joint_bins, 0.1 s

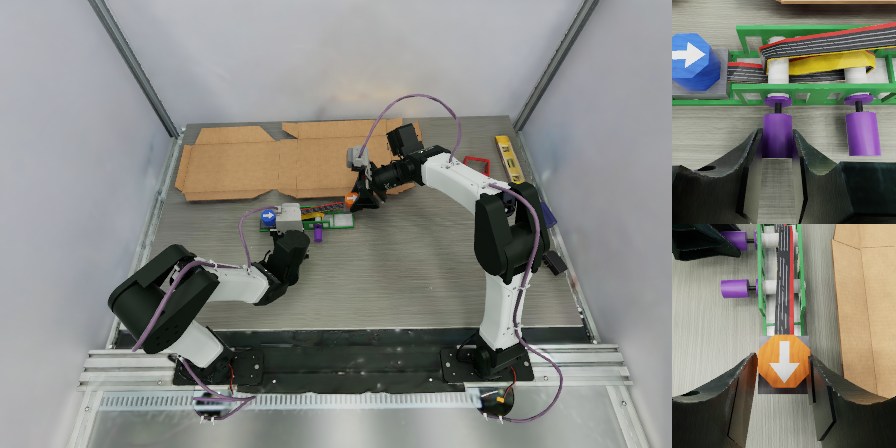R joints 22 117 89 -31 -53 -51, 391 -16 109, 0 86 -52, 100 -1 -2, 38. L joints -42 91 25 34 -38 -20, 323 147 37, 91 2 -42, 2 -100 0, 22. Camera -112 24 853, 50 1 -87, -1 -100 -2

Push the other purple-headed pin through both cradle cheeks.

128 128 128 128 128 129 0 128 128 128 128 128 128 0
